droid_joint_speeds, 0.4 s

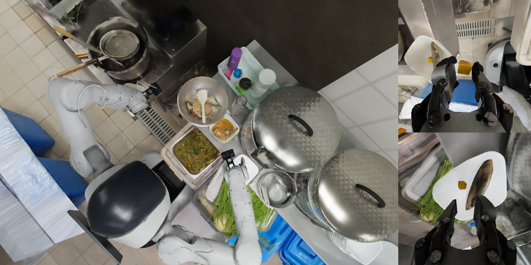R joints 24 -36 -31 -107 -15 -8 68, 429 -273 85, 21 -8 -97, 89 -41 23, 30. L joints -62 -54 92 -122 -45 18 -20, 340 368 83, 18 13 -97, -15 -98 -16, 25. Camera 297 -85 1348, 10 9 -99, 70 -72 1

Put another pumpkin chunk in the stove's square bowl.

[0.00, 0.00, 0.00, 0.00, 0.00, 0.00, 0.00, 0.74, -0.27, 0.17, 0.59, -0.06, -0.22, 0.02, 0.28, 0.87]
